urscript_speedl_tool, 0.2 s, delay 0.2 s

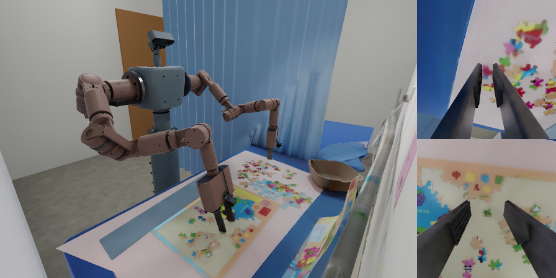R 61 507 554, 25 95 -17, -56 0 -83, 50. L 372 521 1116, 2 100 2, -39 2 -92, 15. Camera 557, 0 34 94, 100 0 0

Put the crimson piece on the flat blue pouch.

speedl(in_tool([0.000, 0.000, 0.000, 0.00, 0.00, 0.00]), a=5) # right
rq_move(99) # right
speedl(in_tool([-0.222, 0.431, -0.018, 0.00, 0.03, 1.65]), a=5) # left
rq_move(223) # left
